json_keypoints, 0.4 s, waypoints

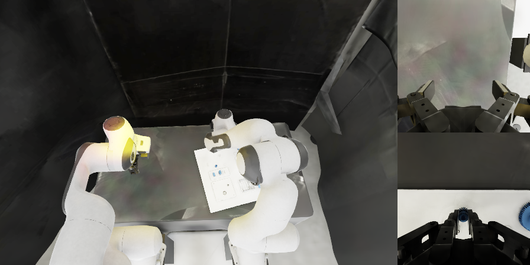R 521 -162 61, 0 1 -100, 20 -98 -1, 14. L 331 248 311, 1 2 -100, -100 3 -1, 85. Camera -85 -27 1222, 52 -1 -85, -5 -100 -2
{"right": {"points": [521.5, -163.2, 180.9, 518.0, -145.8, 61.1, 524.8, -179.1, 60.8]}, "left": {"points": [329.3, 245.6, 431.3, 278.2, 249.3, 310.8, 383.1, 246.4, 311.9]}}

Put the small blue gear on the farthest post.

{"right": {"points": [521.2, -163.5, 182.4, 519.2, -153.1, 62.4, 523.2, -172.7, 62.3]}}
